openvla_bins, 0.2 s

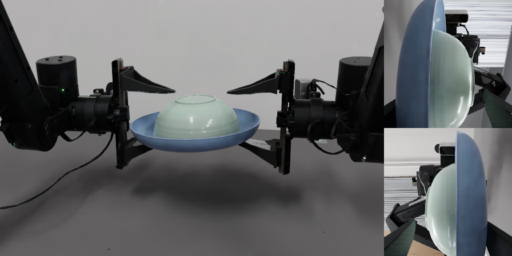R 63 -17 754, -98 -5 17, -1 97 25, 69. L -36 -18 770, 98 2 -17, -2 -97 -26, 72. Camera 344, 0 -96 -28

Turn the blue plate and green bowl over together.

126 128 132 126 130 114 227 128 129 131 129 125 136 226
